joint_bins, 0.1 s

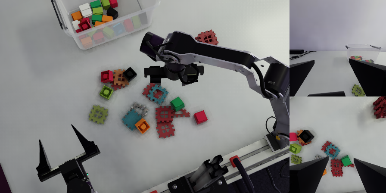R joints 39 115 85 -61 -5 60, 277 -51 87, -7 5 -100, -36 -93 -2, 63. L joints 4 1 1 -4 1 1, 239 304 196, 100 5 -7, 5 -100 -2, 88. Camera -57 186 1381, 24 -11 -96, -41 -91 0

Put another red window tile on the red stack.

138 130 127 130 127 142 184 128 128 128 128 128 128 255
